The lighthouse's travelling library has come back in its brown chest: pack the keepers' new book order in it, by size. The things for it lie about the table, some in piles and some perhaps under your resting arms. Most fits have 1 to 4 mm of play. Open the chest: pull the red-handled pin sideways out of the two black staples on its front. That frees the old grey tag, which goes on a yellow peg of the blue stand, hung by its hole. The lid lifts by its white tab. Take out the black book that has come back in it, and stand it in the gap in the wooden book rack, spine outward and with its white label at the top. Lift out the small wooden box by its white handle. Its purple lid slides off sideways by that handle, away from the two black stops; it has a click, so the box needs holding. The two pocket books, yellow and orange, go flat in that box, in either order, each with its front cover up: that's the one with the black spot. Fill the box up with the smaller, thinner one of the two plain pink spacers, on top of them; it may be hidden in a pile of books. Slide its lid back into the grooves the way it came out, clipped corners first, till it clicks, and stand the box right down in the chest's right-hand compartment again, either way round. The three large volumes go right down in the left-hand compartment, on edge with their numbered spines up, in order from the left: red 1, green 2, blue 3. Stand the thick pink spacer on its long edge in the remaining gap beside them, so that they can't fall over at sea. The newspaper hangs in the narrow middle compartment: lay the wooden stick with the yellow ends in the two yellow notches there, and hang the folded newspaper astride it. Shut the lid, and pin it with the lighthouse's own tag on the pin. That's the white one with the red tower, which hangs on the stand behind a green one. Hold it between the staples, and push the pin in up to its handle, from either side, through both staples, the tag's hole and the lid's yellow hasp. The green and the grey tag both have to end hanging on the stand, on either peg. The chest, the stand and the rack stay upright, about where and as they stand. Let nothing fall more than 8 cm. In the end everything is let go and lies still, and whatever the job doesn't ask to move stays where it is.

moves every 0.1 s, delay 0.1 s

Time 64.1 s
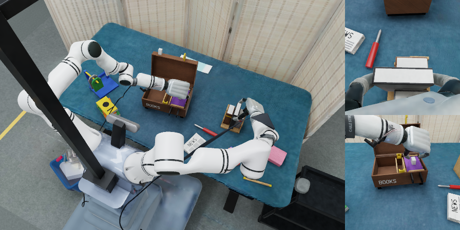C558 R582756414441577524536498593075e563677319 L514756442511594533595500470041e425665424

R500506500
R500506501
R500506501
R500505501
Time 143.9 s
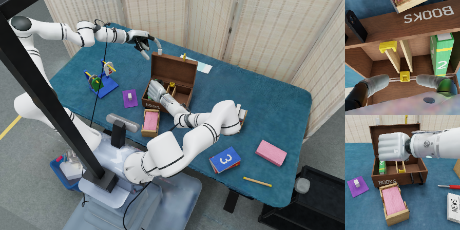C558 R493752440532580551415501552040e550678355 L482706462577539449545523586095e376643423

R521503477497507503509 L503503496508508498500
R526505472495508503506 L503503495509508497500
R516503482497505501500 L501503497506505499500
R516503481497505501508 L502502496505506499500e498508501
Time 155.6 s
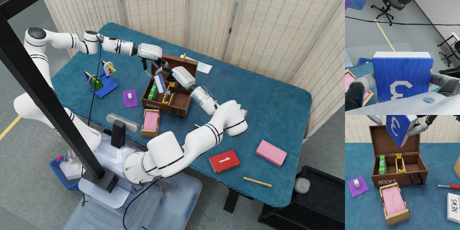C558 R491713424408538494470438572075e552674353 L488715439531575441595474517050e380658427

L502505494
L503504495
L503505495
L502505495
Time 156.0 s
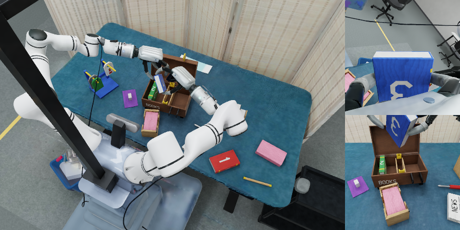C558 R491713424408538494470438572075e552674353 L488717438531574441595474517050e380660427

L501503496499500499460
L501500498499500499460
L501499499500500500483
L500500499500500500486
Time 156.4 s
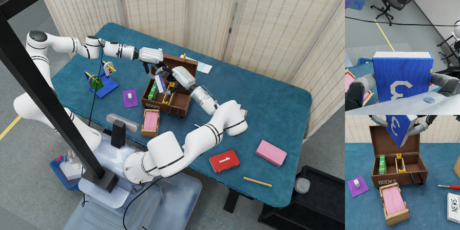C558 R491712424408538495470438572076e552674353 L489718437532574440595474518021e380661427

L500500499500500500486
L500500499500500500486
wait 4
R500501499500500500532
R500500499500500500532
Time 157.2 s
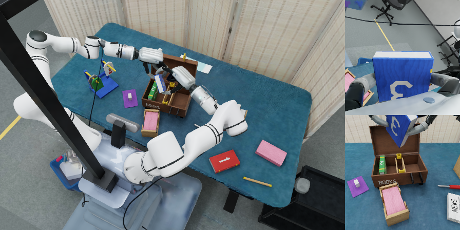C558 R491713424408538495470438572076e552674353 L489718437532574440595474518021e380661427

R500500499500500500524
R500502500500501500506
R501502501
hold
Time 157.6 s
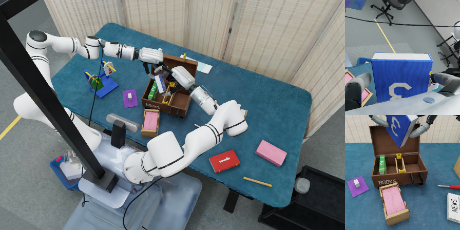C558 R491712424408538495470437571093e552674353 L489718437532574440595474518021e380661427

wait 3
R512495501
R524490502
R531489501
R531490500
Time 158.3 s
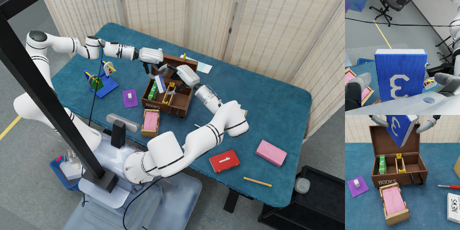C558 R499709425407537495471437572093e553673352 L489718437532574440595474518021e380661427

R527504491500502493500
R523517483500503488500
R520522479498503488500
R520522479498504488500 L500503504505502501490
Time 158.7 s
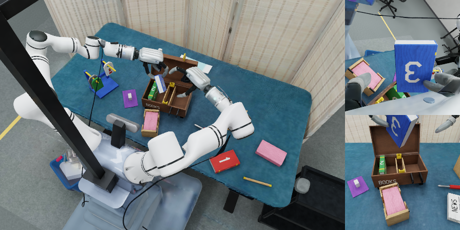C558 R509713420413549499466441573093e556669347 L489718437532574440595474518021e380661427

R519522478498504488500 L500507507510503502490
R519523478498504488500 L500510508512504502490
R519523479498504488500 L500510508511504502490
R519523478498504488500 L500509508511503502490
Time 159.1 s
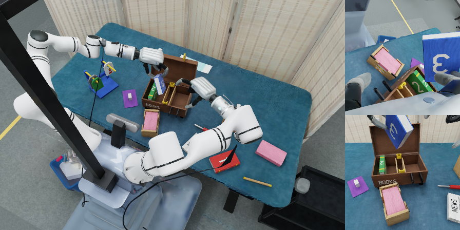C558 R517722411423563503461449577093e560664341 L488721440527583451596474509021e381661427

R518523478498504489500 L500510507511503503490
R519523478498504489500 L501510508511504503490
R519523478498504488500 L501509508512504502490
R519522479498505488500 L500510508511504502490
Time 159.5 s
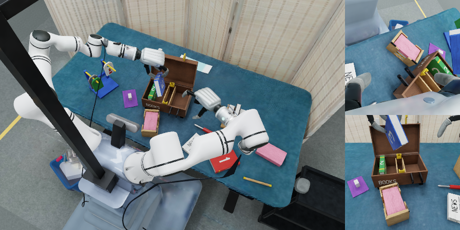C558 R524732403435576506457457580093e562661335 L488725444522591465597477500021e382661428

R518522479498505489500 L500510507510503502490
R519523478498504489500 L500510508512503503490
R519522478498504489500 L500509508511504503490
R518522478498504488500 L501509507511504502490
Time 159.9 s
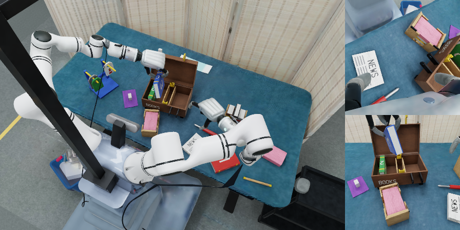C558 R532741395450586508456466583093e563659329 L488729447517596479598480491021e383662428

R518523478498505488500 L500510508512504502490
R519522479498505489500 L500510507511503502490
R519522479498505489500 L500510508511503502490
R519523479498505488500 L500510508511503502490
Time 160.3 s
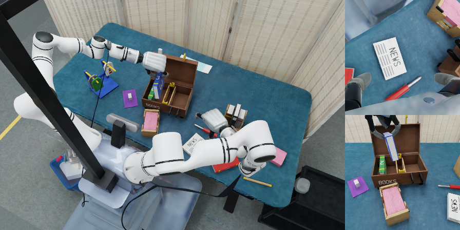C558 R540750386467594510456476586094e564659324 L488733450514599495597485483021e384664428

R518523478498505489500 L500510508511503502490
R519522478498505489500 L500510508511503502490
R518522479498505489500 L500510507511504503490
R517522479499504489500 L500509508511504503490
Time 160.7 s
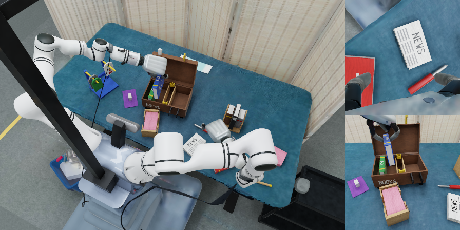C558 R548759378485598509458485590094e564661318 L487737454511599510597492476021e385666428

R517523479499504490500 L500510508511504502490e500510499
R518523479499505489500 L499511509511503502490e499512499
R517521482499505490500 L499509509511502502490
R510513488499504494500 L500505506507501501490
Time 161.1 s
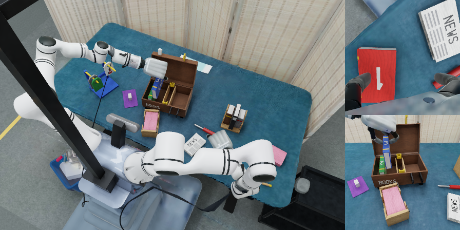C558 R555769369501600508462493592094e564665312 L487741458509596526596499471021e385669428

R509510491499502495500 L501502500
R509510491500502495500
R508511490499502495500
R506508493499502496500
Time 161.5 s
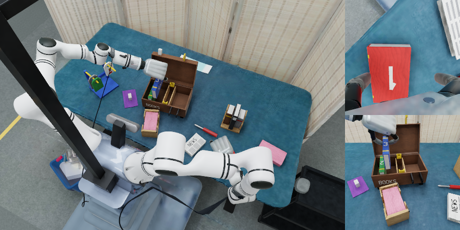C558 R558773365509599506464497593094e563669309 L487741457509596527595500470021e385670428

R506506495500502496500
R504505496500501497500e498505491
R504505496500501498500
R504504496500501497500
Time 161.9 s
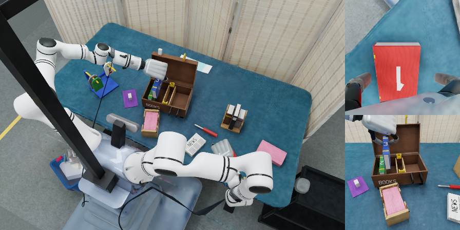C558 R560775363513599506466499594094e563671307 L487741458509596528595500470021e385670428

R504505496
R503504497500501498500
R502502498
hold
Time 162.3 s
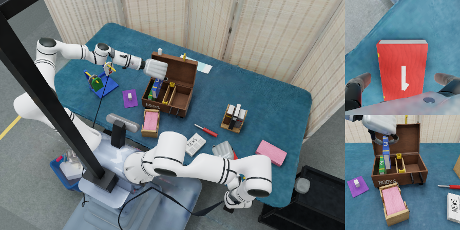C558 R562777362517598505467500594094e562672305 L487741458509596528595500470022e385670428

hold
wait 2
L499500500499501500490
L499499500498502500490
L499502501
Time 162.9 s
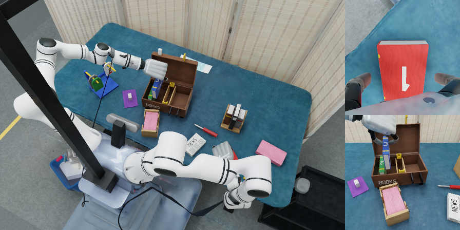C558 R562777362517598505467500594094e562672305 L487741458509596527595499469022e385670428

L500506500
L500506499
L499506500
L498507501
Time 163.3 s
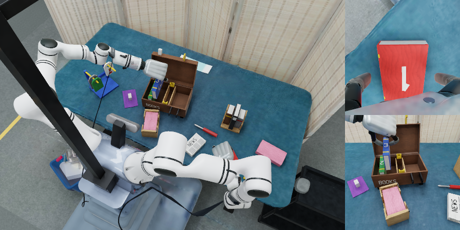C558 R562777362517598506467500594094e562672305 L487743458510596526595499469022e385671428

L498506500
L499506500
L499507500
L499506500
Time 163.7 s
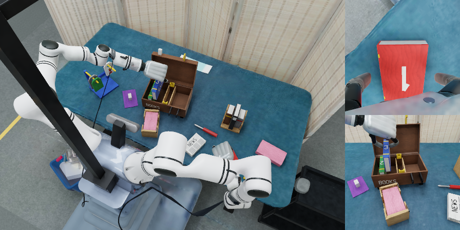C558 R562777362517598506467500594094e562672305 L487746458509596526595499469022e386673428

L499505500
L499506500
L499506500
L498503498
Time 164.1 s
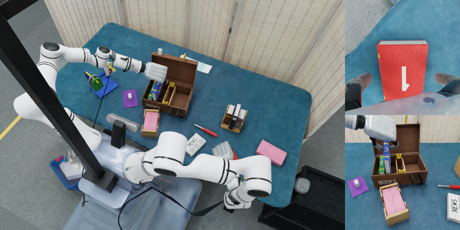C558 R562777362517598506467500594094e562672305 L487748457509596526595499469022e386675427

L498502496
L499503498497501501490
L500505503494500501490
L501505503495501501490
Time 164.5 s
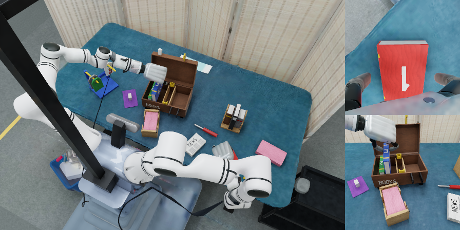C558 R562777362517598506467500594094e562672305 L487749457509597523595499469022e387675428

L501506502495501502490
L501506502494501502490
L501504503495501501490
L500505501497500501490
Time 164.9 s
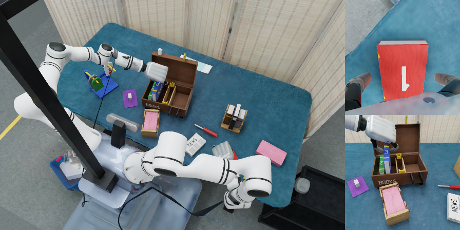C558 R562777362517598506467500594094e562672305 L487752459506598516595499469022e391676428

L500506499
L500506499
L499506500
L499506500
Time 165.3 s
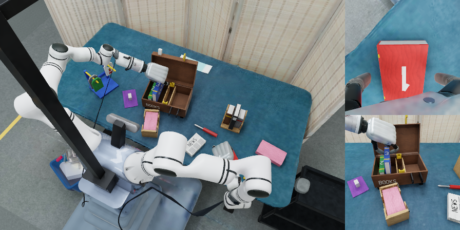C558 R562777362517598506467500594094e562672305 L487754459506599515595499470022e393677428

L499505499
L498506500
L498507501
L498505500
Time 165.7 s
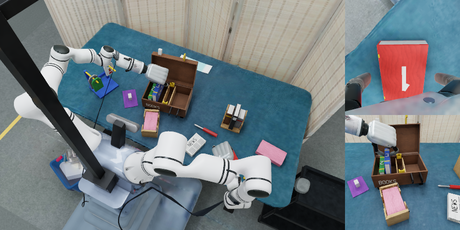C558 R562777362517598506467500594094e562672305 L487756459506599515595499469022e394679428

L498504500
L498506500
L498505500
L498505501
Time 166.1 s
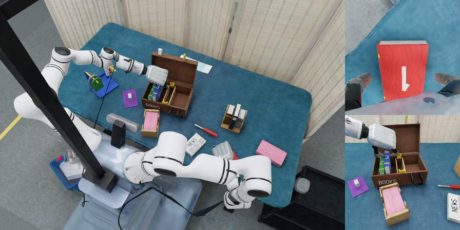C558 R562777362517598506467500594094e562672305 L487759459506599515595499469022e394681427

L498506501
L498505500
L499502500
hold
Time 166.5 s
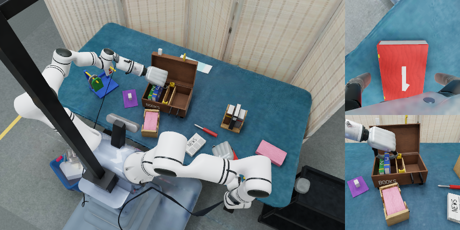C558 R562777362517598506467500594094e562672305 L486760459506599515595499469022e395682427

hold
hold
hold
hold
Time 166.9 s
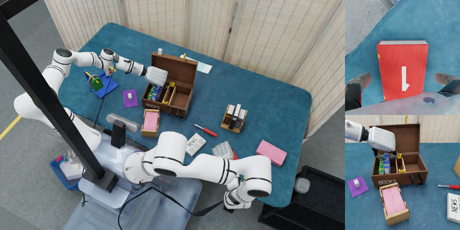C558 R562777362517598506467500594094e562672305 L486760459506599515595499469022e395682427

hold
hold
R500500500498500507500 L500499499500500500519
R500500501495500513500 L500499499500500500519
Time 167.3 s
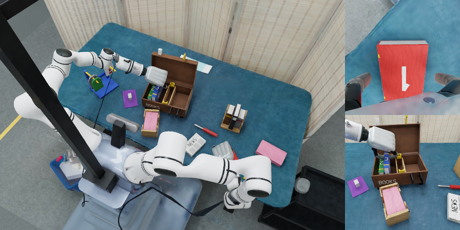C558 R561777361511599504468499595094e563672306 L486760459506599515595499469022e395682427

R503499502495498512500 L500500500500500500513
R502499501495498513500 L499500502
R502500499495498512500 L499492501
R502500500496498509500 L500486499
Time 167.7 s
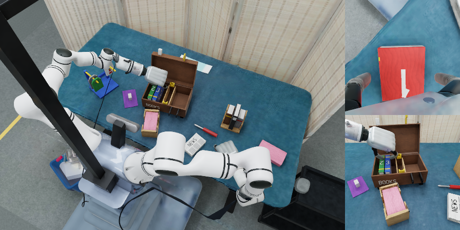C558 R562776362490599497468499595094e563670312 L486759459506599515595499469027e394681427

R501501500496498507500 L499485501
R500501500498498504500 L499492501
L500494500
L500494499
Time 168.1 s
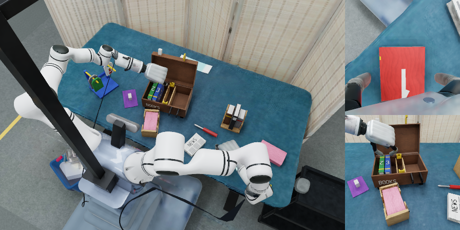C558 R562777362484599495467500594094e564671315 L486755459506599515595499469027e393678428

L500492500
L499493501
L499493500
L499493500
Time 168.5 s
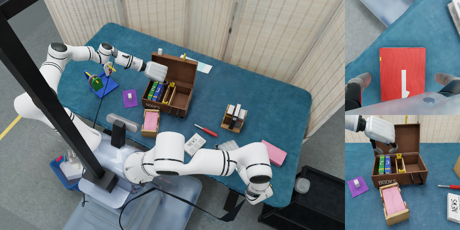C558 R562777362484598494466500594094e564671315 L486751459506599515595499469027e392675428

L500495500
hold
hold
hold
